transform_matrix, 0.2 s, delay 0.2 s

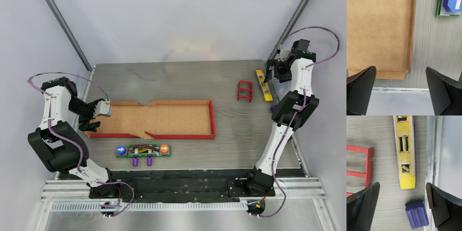R 523 -507 119, 51 -5 -86, -5 -100 2, 72. L 272 379 140, 3 -40 -91, -100 -2 -2, 80. Camera -112 24 853, 50 1 -87, -1 -100 -2
right matrix: 0.857 -0.055 0.512 0.523 -0.035 -0.998 -0.048 -0.507 0.514 0.024 -0.858 0.119; gripper: 0.072
left matrix: 0.006 -1.000 0.026 0.272 -0.915 -0.015 -0.403 0.379 0.403 -0.022 -0.915 0.140; gripper: 0.080

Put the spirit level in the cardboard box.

right matrix: 0.873 0.015 0.487 0.523 0.011 -1.000 0.010 -0.510 0.487 -0.003 -0.873 0.096
left matrix: 0.017 -1.000 0.000 0.270 -0.911 -0.016 -0.412 0.377 0.412 0.007 -0.911 0.135
